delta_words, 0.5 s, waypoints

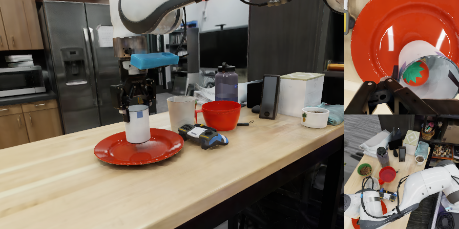R -107 183 622, 1 100 0, -65 0 -76, 73. Camera 288, -1 28 96, 100 5 0

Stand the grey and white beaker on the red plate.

R down 30 tipaway 0 open 15
